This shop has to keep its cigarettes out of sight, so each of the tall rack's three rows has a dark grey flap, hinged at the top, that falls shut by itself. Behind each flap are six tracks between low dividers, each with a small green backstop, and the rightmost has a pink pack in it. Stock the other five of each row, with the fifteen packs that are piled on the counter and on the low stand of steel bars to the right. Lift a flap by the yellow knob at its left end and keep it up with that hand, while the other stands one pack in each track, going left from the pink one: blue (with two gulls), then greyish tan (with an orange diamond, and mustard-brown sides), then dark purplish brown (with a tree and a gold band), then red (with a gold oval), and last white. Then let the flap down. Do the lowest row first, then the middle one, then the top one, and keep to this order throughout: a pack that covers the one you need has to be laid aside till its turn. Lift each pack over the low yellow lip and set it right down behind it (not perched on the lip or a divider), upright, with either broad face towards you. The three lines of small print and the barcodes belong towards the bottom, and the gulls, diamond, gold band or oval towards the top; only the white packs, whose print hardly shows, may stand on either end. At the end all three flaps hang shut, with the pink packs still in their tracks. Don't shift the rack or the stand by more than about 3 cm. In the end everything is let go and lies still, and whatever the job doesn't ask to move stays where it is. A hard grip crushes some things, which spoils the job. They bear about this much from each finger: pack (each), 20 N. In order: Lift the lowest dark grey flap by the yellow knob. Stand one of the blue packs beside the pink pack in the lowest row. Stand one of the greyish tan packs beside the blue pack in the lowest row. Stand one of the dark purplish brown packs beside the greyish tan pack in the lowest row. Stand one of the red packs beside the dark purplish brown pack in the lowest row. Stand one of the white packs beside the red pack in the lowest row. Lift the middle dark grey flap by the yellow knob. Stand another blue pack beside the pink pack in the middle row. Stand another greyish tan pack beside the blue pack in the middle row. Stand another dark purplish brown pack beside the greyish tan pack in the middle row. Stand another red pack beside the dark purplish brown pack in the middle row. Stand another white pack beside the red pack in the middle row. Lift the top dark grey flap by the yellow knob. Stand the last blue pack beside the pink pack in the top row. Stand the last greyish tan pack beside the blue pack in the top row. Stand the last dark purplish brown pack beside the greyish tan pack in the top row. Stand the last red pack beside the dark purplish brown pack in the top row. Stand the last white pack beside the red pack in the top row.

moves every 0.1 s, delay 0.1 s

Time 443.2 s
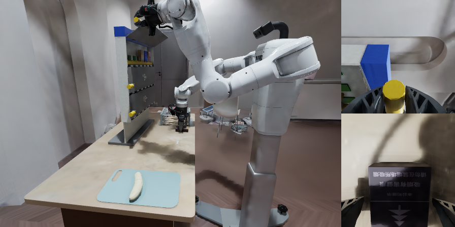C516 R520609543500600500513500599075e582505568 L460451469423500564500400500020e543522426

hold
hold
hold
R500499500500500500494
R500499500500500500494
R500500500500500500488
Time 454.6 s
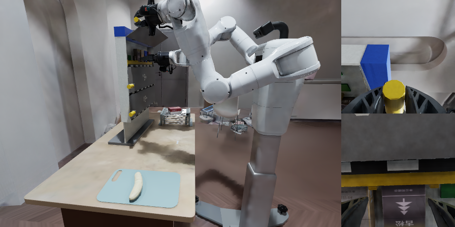C516 R458490531402505519481492402066e583446545 L460451469423500564500400500020e543522426

R522512514481506495500
R523513514481506495500
R524515517482506496500
R525516517482507496500
R516510511489504497500
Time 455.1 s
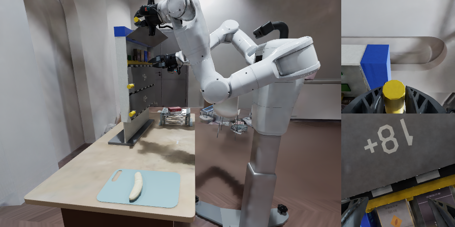C516 R470498539406521526468464412066e592449556 L460451469423500564500400500020e543522426

R515509510490504498500
R520514515486506497500
R517512512489505498500e513513518
R516511512489506498500
R520518515486507497500
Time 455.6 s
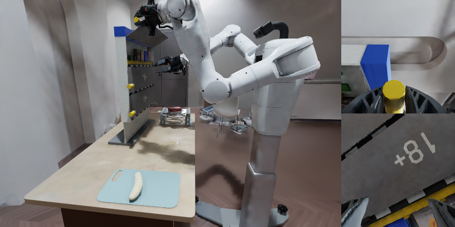C516 R478504546409531529459449425066e599454565 L460451469423500564500400500020e543522426

R517515513489505498500
R517514514489506498500
R520518517486508497500
R516514514489506497500
R516514514489507498500
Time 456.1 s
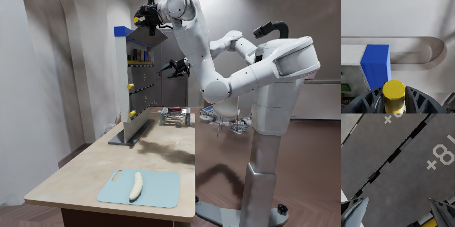C516 R487513553414541531449437442066e605460572 L460451469423500564500400500020e543522426

R519519517486509497500
R515515513490506498500
R514515513490507498500
R518520516486510497500
R513515511490507498500e511518509
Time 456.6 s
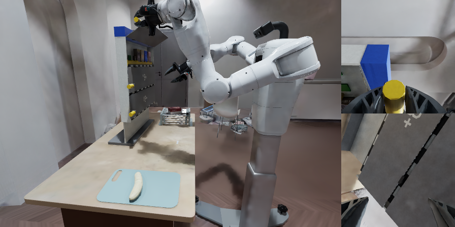C516 R496522561421552533438430465066e612468577 L460451469423500564500400500020e543522426

R511515511490507498500e510518508
R514521514486510497500
R516525518483512496500
R515524517484512496500
R512523516484513496500
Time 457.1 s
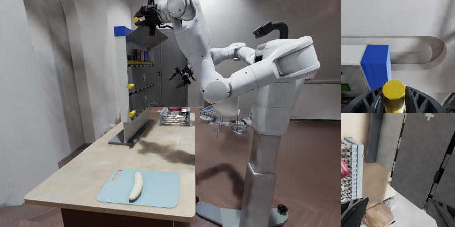C516 R504533567430565531431428493066e618476581 L460451469423500564500400500020e543522426

R510523515485513496500
R509521515485513497500
R508521514485513496500
R507520513485513496500
R506519512486513496500
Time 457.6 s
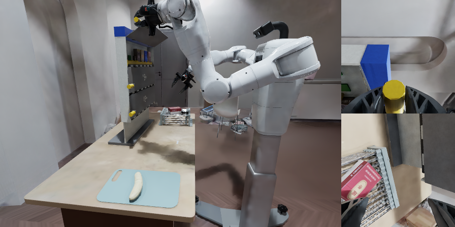C516 R509543573441577526428436526066e619481582 L460451469423500564500400500020e543522426

R505519511486513496500
R504518511486513496500
R503516510486514496500
R502515509486514496500
R501514508486513496500
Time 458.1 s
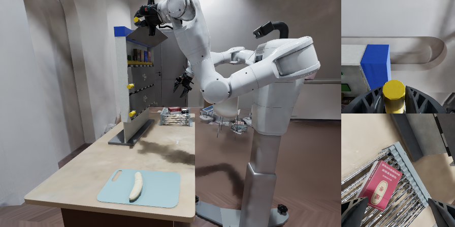C516 R512553578453587516434453558066e618483582 L460451469423500564500400500020e543522426

R501514508486513496500
R500513507487514496500
R500512507487514496500
R499511505486513496500
R499510506486513496500
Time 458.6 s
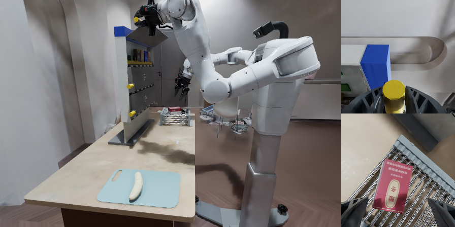C516 R513561580463593501450479584066e613484582 L460451469423500564500400500020e543522426

R499510505488512496500
R500509504490510496500
R500505502494505498500
R498504501497503499500
R497505499
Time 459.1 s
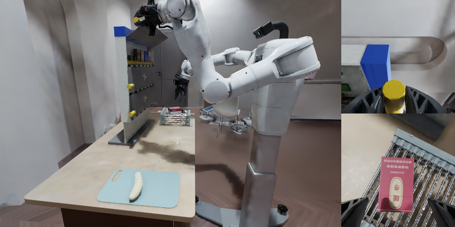C516 R513565582467594490464497593066e609485581 L460451469423500564500400500020e543522426

R497507500499502500500
R497507500498502500500e493495498
R498505500e493493497
R499501503
R498498501
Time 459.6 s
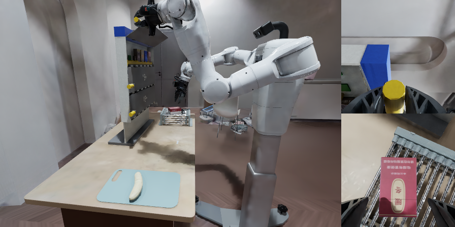C516 R513568582468594488467500594066e607484581 L460451469423500564500400500020e543522426

R498498500
R498498500
R498499500
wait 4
R496509498501500497510
R492519497501501495510
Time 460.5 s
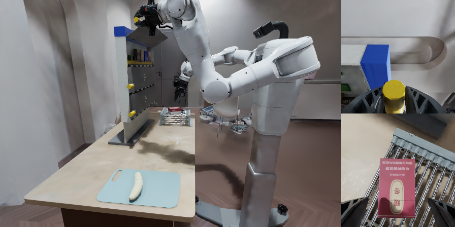C516 R512568582467594489467500594066e607483580 L460451469423500564500400500020e543522426

R493524496502500494505
R495522498502500495500
R496518497501500497500
R497515498501500498500
R499508499
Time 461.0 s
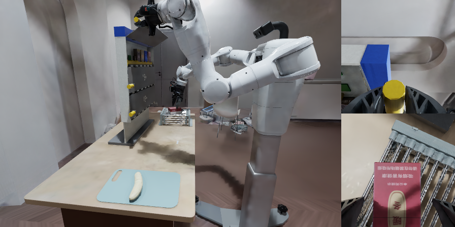C516 R508577581475596491467500594075e596484577 L460451469423500564500400500020e543522426

R499506499e492497496
R498507500e492496496
R499508501
R499507501
R500508499
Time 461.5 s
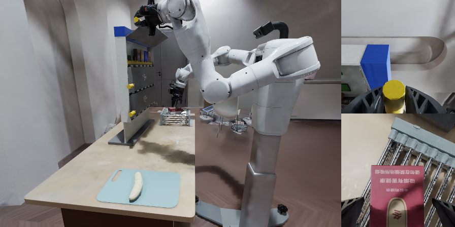C516 R507581580475596492467500594075e593484575 L460451469423500564500400500020e543522426

R499508499
R500505499
hold
hold
hold
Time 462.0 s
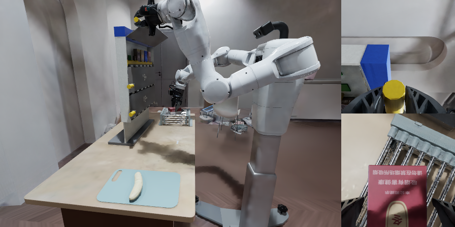C516 R507583580475597492467500594075e592485575 L460451469423500564500400500020e543522426

R500500500499500500494
R500500500499500500494
R500501500500501499488
R500501500500500499488
R500500500500500500488
R500500500500500500488
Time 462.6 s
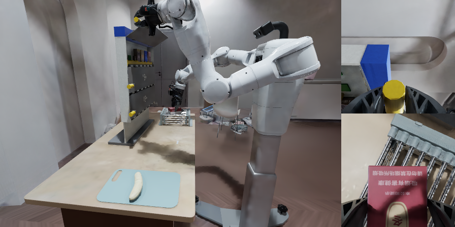C516 R507583580476597492467500595059e592485575 L460451469423500564500400500020e543522426

R501500500500500500488
R500500501500500500488
R500489500500500500494e500490499
R500479500500500500494e504485499
R498478498503494503494
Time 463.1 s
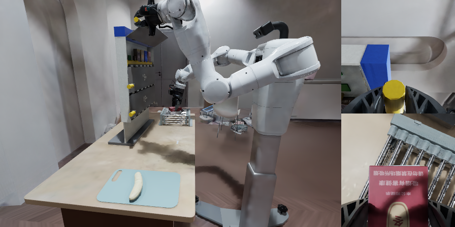C516 R507581580476597491468500595055e592484575 L460451469423500564500400500020e543522426

R499483497505489506504
R501487496506487507500
R500487496507485508500
R500488496507484508500
R501488496507484507500
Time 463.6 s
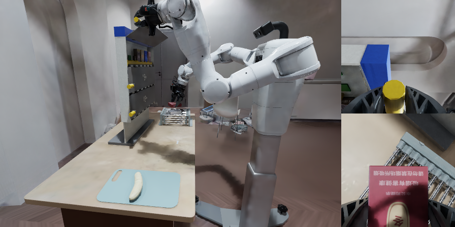C516 R507574579468595495451488586055e598479577 L460451469423500564500400500020e543522426

R501488494507485507500
R500487493508485508500
R500486494508484508500
R500486493508484507500
R500485492509485507500
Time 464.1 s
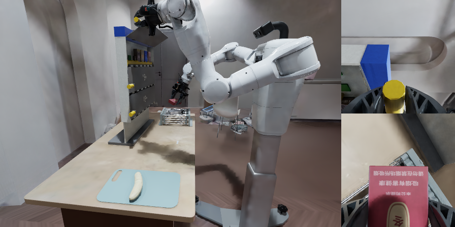C516 R507567577455590499430466563055e608477579 L460451469423500564500400500020e543522426

R500484491509485507500
R499482491509485507500
R499481490509485507500e517506504
R499480489509485506500e517507504
R498479487509485506500
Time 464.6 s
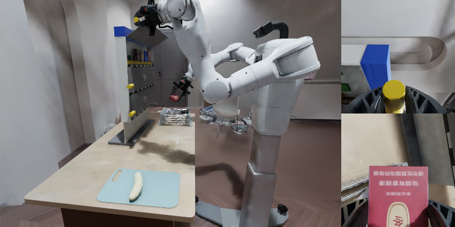C516 R507560574446584501422450537055e615477581 L460451469423500564500400500020e543522426

R496477486510485507500
R496477486511485507500
R495476485511486506500
R495475483511486506500
R493474482512486506500
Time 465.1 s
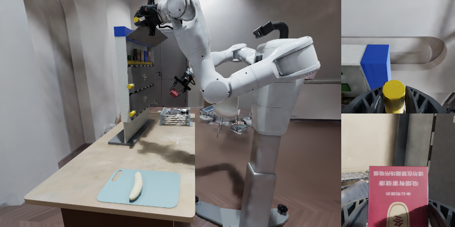C516 R504548567436577501423436501055e620478582 L460451469423500564500400500020e543522426

R493473481513486506500
R491471479514486506500e498495499
R489470477513487506500e496493498
R487469474513488506500
R486470474514488505500
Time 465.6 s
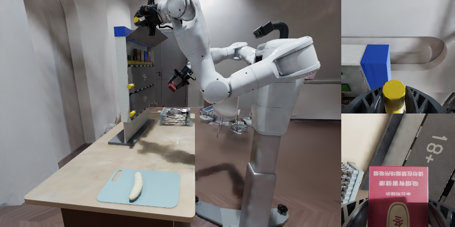C516 R500534557428569502434432468055e620474580 L460451469423500564500400500020e543522426

R483467472515488506500
R482466471516488506500
R480465469516488506500
R478464468516489506500
R477464468517490506500
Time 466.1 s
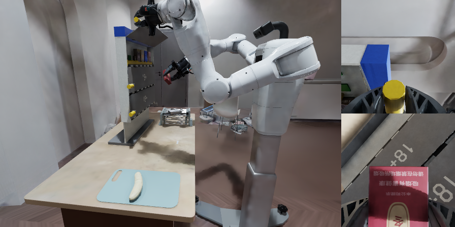C516 R492519545422562505448439441055e613464576 L460451469423500564500400500020e543522426

R476465467517491506500e476479480
R476467468517492506500e476482479
R476469467517492506500
R476470468518492506500
R476470470518493506500
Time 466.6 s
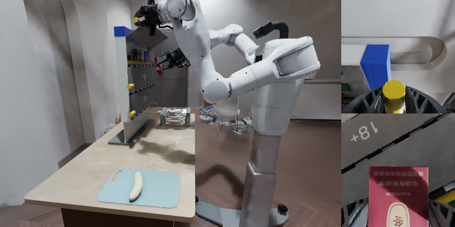C516 R478500528414550510466458416055e600451563 L460451469423500564500400500020e543522426

R477473473518494506500
R478475474518494507500
R480479476518495507500
R482481479517496506500
R483484483516497506500e486495479
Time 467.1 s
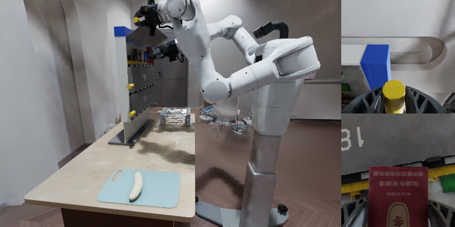C516 R467486515407535514479484404055e591443549 L460451469423500564500400500020e543522426

R484486486514497505500e487498482
R488494490508498502500
R491497495503499501500
R492499498
R492499499501500500500
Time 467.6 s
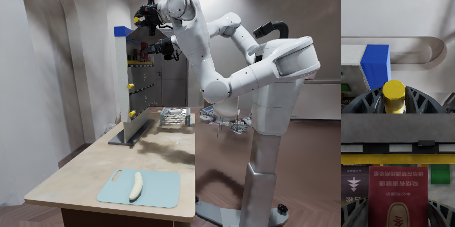C516 R461481511405527516483498402055e586442542 L460451469423500564500400500020e543522426

R493499498502500501500
R493500497
R496501499
hold
hold
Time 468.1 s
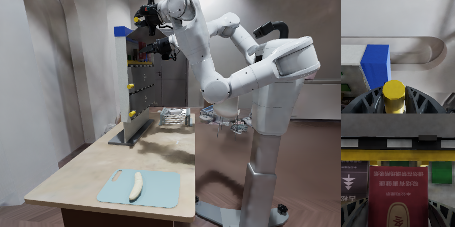C516 R458481510405526517483500402055e584442540 L460451469423500564500400500020e543522426

hold
R493502499
R486503500
R481503501
R479502503
R480501503
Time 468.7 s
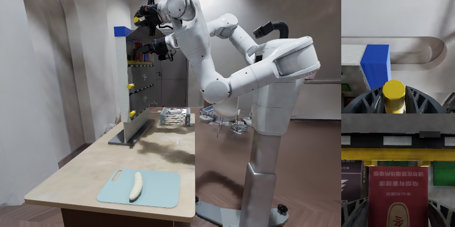C516 R452481511405526516483500401055e581444538 L460451469423500564500400500020e543522426

R482501503
R485501502
R488501502
R492503501
R495504500
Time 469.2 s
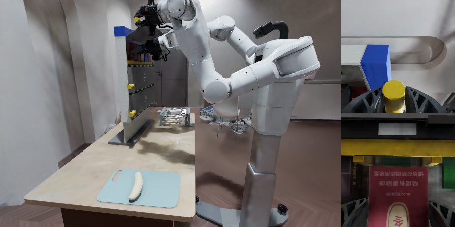C516 R445481512405526517483500401055e576447536 L460451469423500564500400500020e543522426

R497507500
R499509500
R500507499
R500506499
R500506499
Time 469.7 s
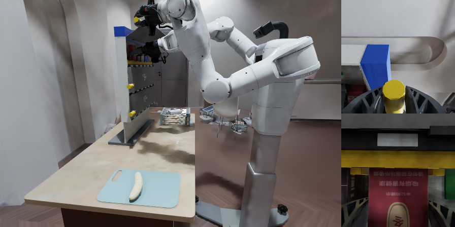C516 R444484512405526517483500401055e575449535 L460451469423500564500400500020e543522426

R500509499
R500507499
R500506500
R501505499
R501505499
